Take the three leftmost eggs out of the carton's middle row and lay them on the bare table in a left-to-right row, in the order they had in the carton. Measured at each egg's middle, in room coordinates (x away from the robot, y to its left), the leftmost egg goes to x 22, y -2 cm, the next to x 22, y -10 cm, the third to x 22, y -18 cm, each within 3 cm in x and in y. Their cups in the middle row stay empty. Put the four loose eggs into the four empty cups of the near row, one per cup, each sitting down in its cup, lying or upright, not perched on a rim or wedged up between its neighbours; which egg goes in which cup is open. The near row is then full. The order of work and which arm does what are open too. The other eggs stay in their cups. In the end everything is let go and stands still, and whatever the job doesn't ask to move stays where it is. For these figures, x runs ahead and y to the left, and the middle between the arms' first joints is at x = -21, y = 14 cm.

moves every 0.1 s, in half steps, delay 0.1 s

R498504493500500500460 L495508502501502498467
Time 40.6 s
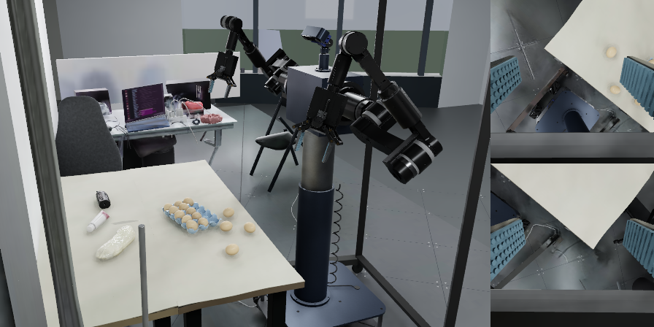C520 R469622812472595488416481550085 L551621583471595491417479551086

R498506487500500500460 L490512505501506496467
R494524453499496497470 L471542515498518493476
R489540424499494497490 L451568525496528492500
R487554402499492496506 L437590533495534492507
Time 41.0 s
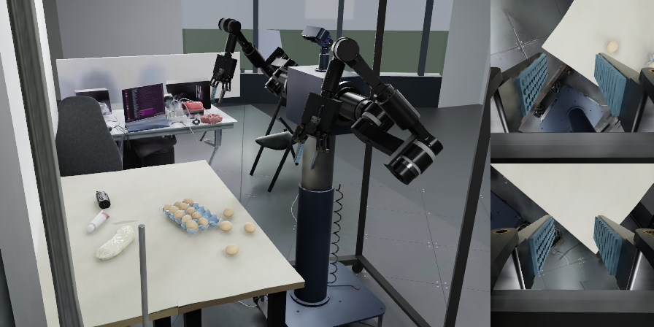C520 R467627803473596487414482548040 L544630586474596495423482561048

R485562388498490495500 L429602536493538491500
R486564385498490495500 L427604537492540493500
R486564385499490496500 L426604539489540494500
R485566382499488496500 L424608539488540498500
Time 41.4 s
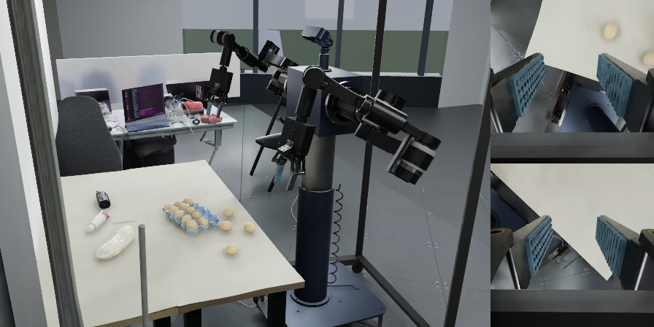C520 R464641778478596484410486541042 L528652594477597496444490582050

R485566384499488496500 L424606539487542500500
R485566382498490495500 L424606539487542502500
R485564382498490495500 L426606541485540505500
R485564382498490495500 L424604540485540507500
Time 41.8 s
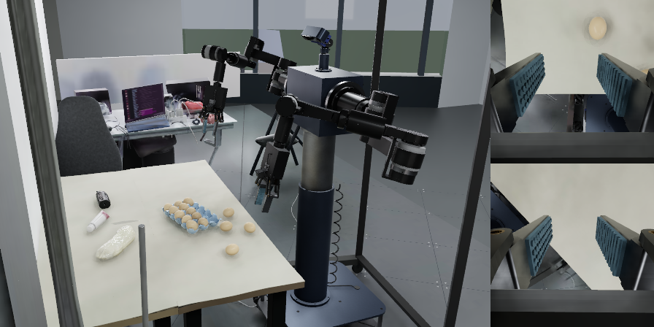C520 R461655752483596480406490534042 L512675602474596494472498596050

R485564382498490495500 L423606542485542507500
R485566382499490497500 L431594539486536510500
R485566382499490497500 L441580534488530510500
R483564381497490497500 L463548521490520509500
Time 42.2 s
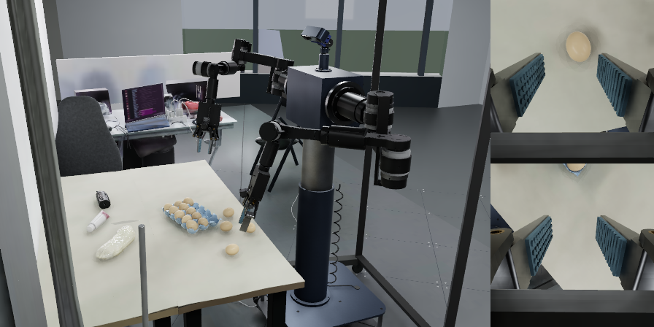C520 R457669727487597478404493527042 L497696610466594492498508600050

R486564380498490495500 L481522510494510506500
R486564380498490495500 L490508503497504503500
R483562381497490497500
R489562379497490497500 L498496499
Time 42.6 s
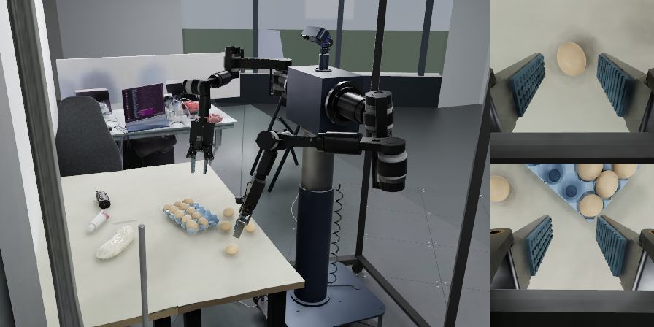C520 R453683702492596474402497519042 L495699611463592491502510599050

R489564379497490497500 L498496499
R490558392497492497500
R494548406497494497500
R498528442
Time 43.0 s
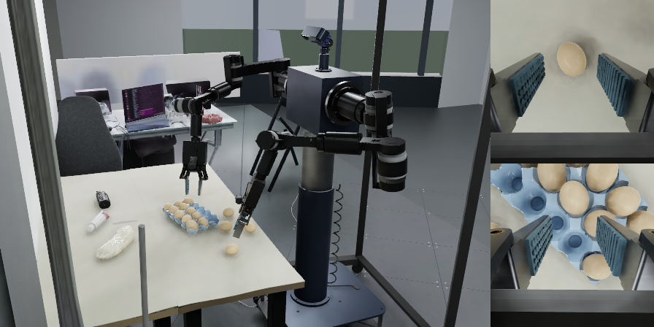C520 R450696679496596472401499511042 L495699611463592491502510599050

R503512469
R500502487
R501498496
R497496501
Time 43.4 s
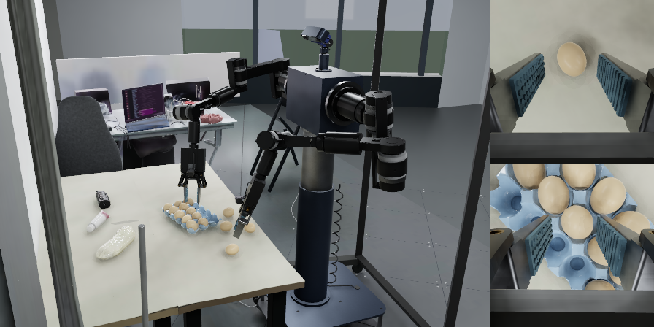C520 R450698675496596471401500512042 L495699611463592491502510599050

R498496499
R498496499
hold
R495508496 L494508500500476500500
R492520493498502499500 L486516497501450498500
R496528494496502501500 L485530499501448498500
R497534497 L485540501498450499500
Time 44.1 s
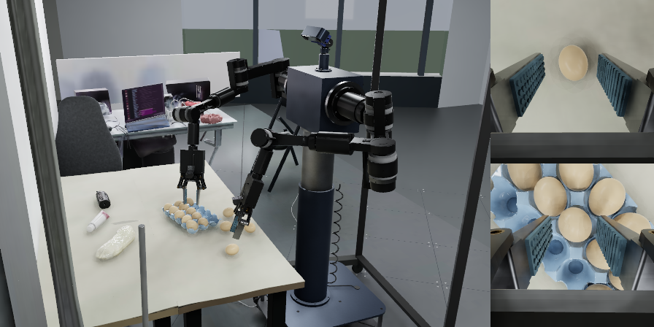C520 R450701674496595470401500512042 L492702610467593481472509596050

R499526497 L490542505497468501500
R501518498 L494542506497484501500
R501508498 L497534501500492500500
L501522503
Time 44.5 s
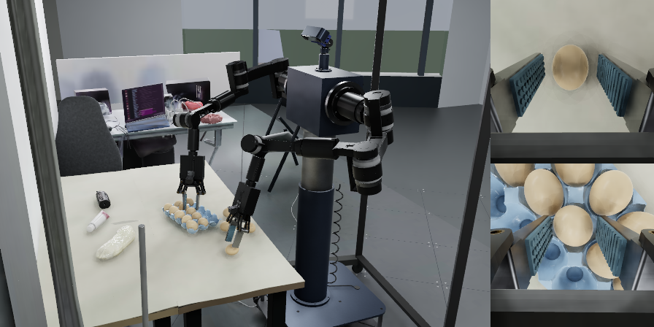C520 R449706674496595469401500513042 L491710611471592475456510589050

L500510500
hold
hold
hold
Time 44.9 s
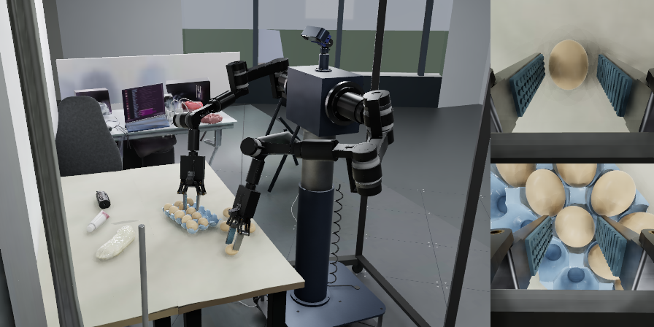C520 R449706674496595469401500513042 L491712610471592475456510589050

hold
R498504499500500500495 L501502498500500500495
R497506501500500500495 L504504495500500500495
R500504500500500500495 L503502497500500500495
R500500500500500500492 L501500498500500500492
R500500500500500500495 L501500498500500500492
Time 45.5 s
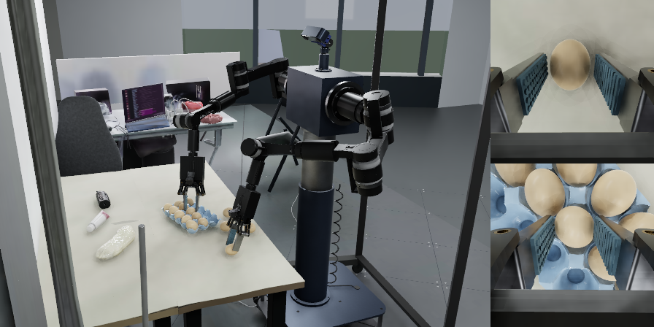C520 R449706674496595469401500513037 L491712610471592475456510589042

R499500502500500500492 L500502500500500500492
R499500502500500500495 L500500500500500500492
R500500500500500500495 L500500500500500500495
R500494500500500500506 L500494500500500500495
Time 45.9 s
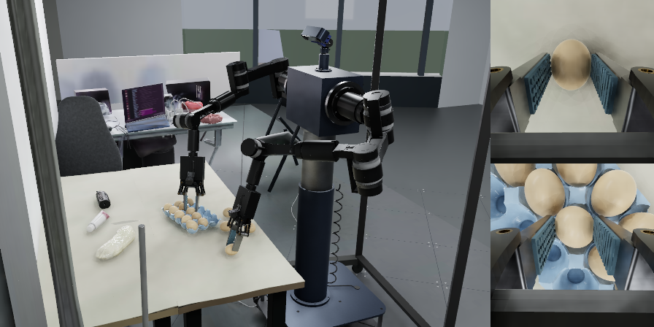C520 R449706674496595469401500513036 L491712609471592475455510589038

R500486500 L500486500500500500506
R499462504 L499462502
R500440506 L497440503
R499438538509500499500 L483434530508490503500
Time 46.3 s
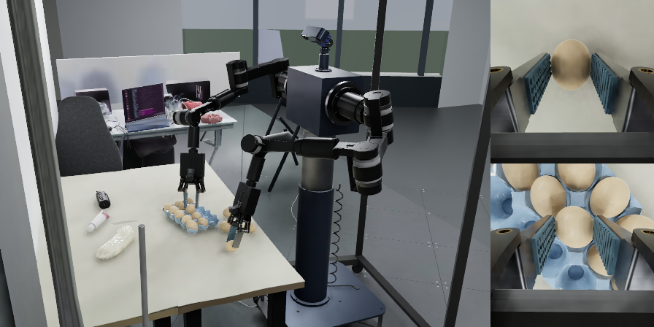C520 R449699674496595469401499512036 L491706610471592475456510589038

R501446566516502497500 L472438554516482504500
R501468598523502496500 L457460584521474506500
R504488623529502496500 L445484610526468505500
R505494627531502496500 L441494617528468504500
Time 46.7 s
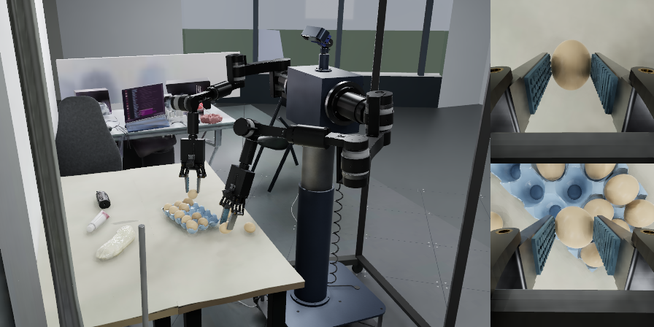C520 R450692694499599486401501514037 L483697626472595483438496579038

R506498632532500494500 L441498621528466504500
R504500631530502494500 L442500619529466502500
R506500632532502494500 L441500621529466502500
R505500634531502496500 L441500621528464499500
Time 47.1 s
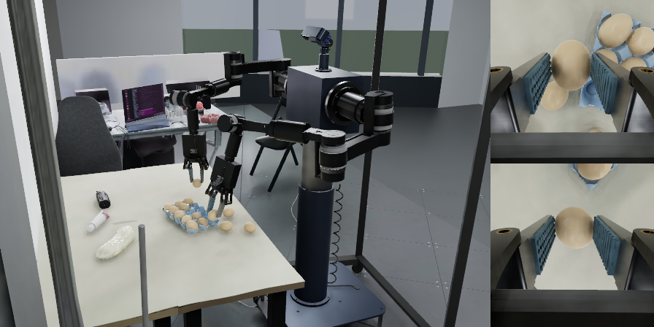C520 R451692722503599510401501514037 L470697651473596497420479556038

R506500630531502496500 L443500617529464498500
R506500632532502494500 L443500622529466498500
R507502628529502496500 L444500620527466495500
R506518606525502496500 L447500604525468494500
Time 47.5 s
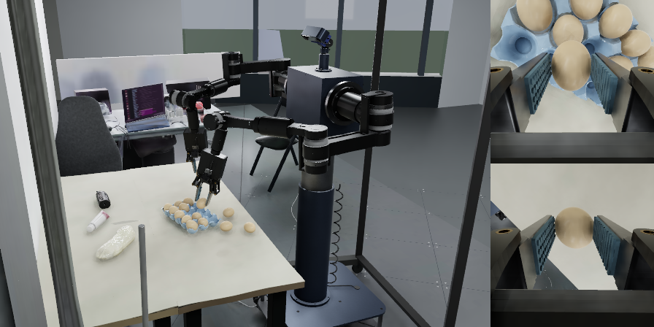C520 R453692750505594532401500516037 L456696676473596510408472526038

R502534582520502497500 L456500597523474496500
R502544547511500500500 L474500561514484497500
R501548520 L490500535507492498500
R502532507 L498500518
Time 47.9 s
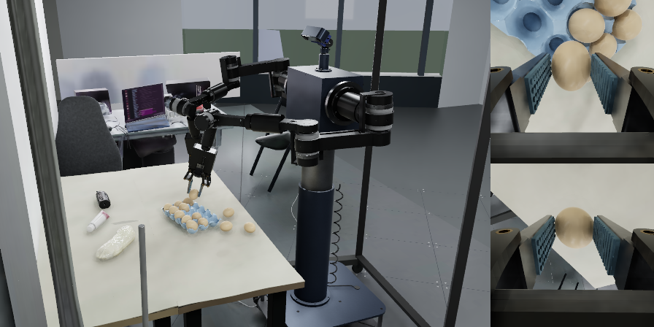C520 R453700762507591541401500516036 L450695690474595517404472509038

R501518503 L501500504
R500508500
hold
hold
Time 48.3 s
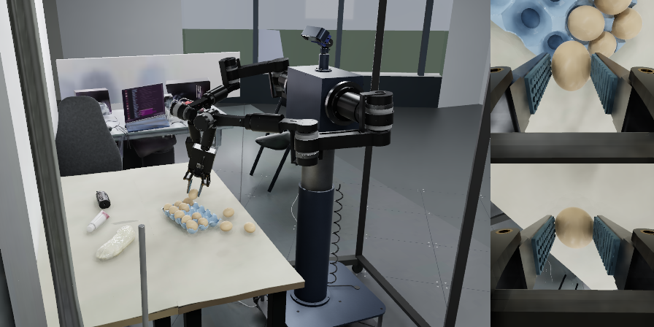C520 R453702762507591541401500516036 L450696690474595517404472509038

hold
R500510500 L502514501
R501520498 L503528503
R501528498 L503538503
R501532498 L504544501
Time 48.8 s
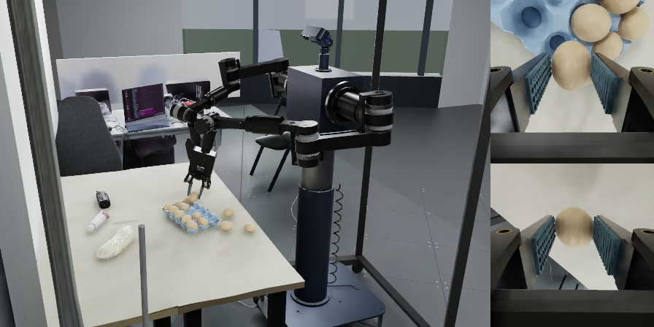C520 R453706762507591541401500516036 L450701691474595517404472509038

R500526500 L504534501
R500516500 L502522501
R502508501 L500512500
L500504500
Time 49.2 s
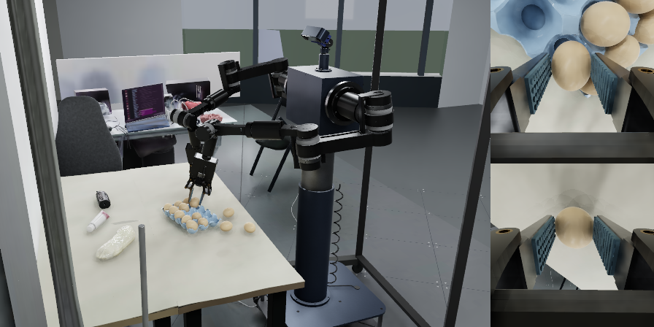C520 R453710762507591541401500516036 L451706691474595517404472508038

hold
hold
R500498500503500499522 L500500500500500500515
R500498500501500498522 L500498500500500500515
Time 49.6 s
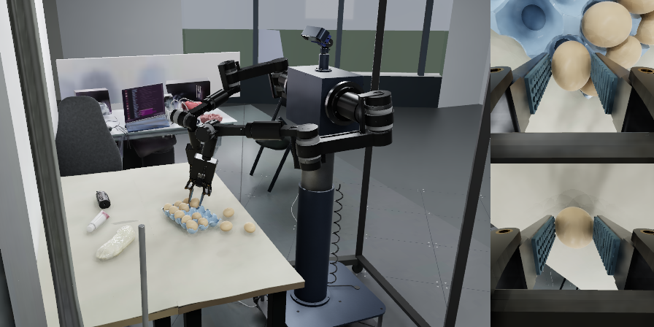C520 R453710762507591541401500516040 L451706691474595517404472508040

R500494500500500500518 L500494500500500500512
R500490500500500500505 L500492500
R499466502 L509486493498496495500
R499440504 L521482484496490492500
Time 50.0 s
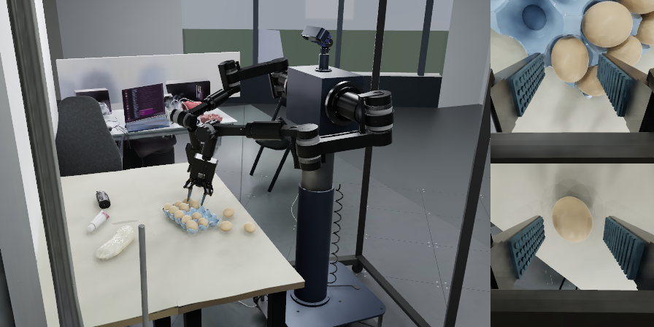C520 R453707761507591541401500516056 L452705690476596517404474508050

R496426528493502502500 L551488465493478485500
R495420556486500503500 L577496447490466475500
R489418594477500504500 L590498433484458473500
R489418619471502504500 L599500427480456472500
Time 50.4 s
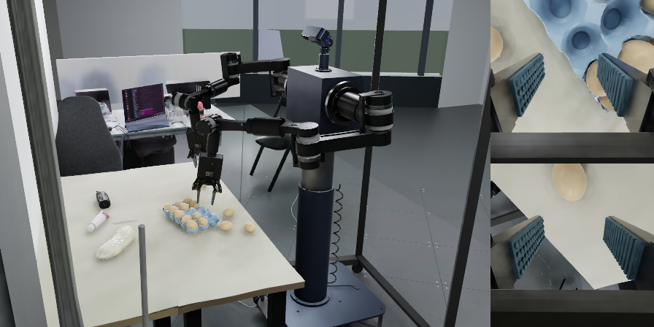C520 R453691772505595531401500515056 L467704681489599505402490484050

R488418632468504506500 L600500423478456473500
R487420631468504507500 L599498425477454475500
R487432619470504506500 L601498428475454476500
R489444607473504505500 L601498426471456479500
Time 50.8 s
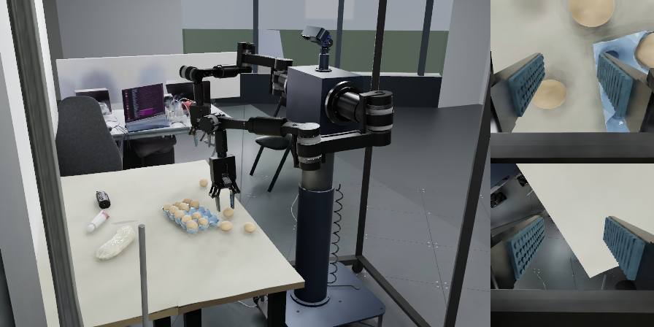C520 R451674800501600509401500516056 L488703664510599487413502450050

R493470572482504502500 L590500435473462482500
R496488535493504502500 L575500444476466485500
R498496512 L548498466484480492500
R499500504 L523500483492492497500
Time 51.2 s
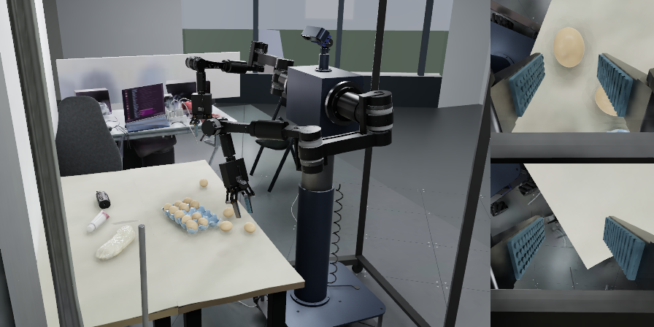C520 R451670809500600501401500517056 L504703653525593474428500431050

L509500493
hold
hold
hold
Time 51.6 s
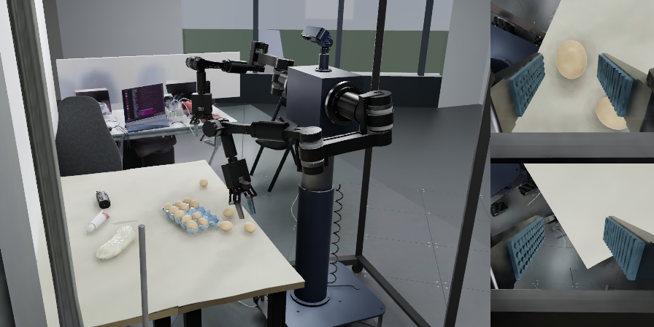C520 R451670809500600500401500517056 L505703652526593473429499430050

L504512495
L508526490
L510534491
L507538492
L504532495
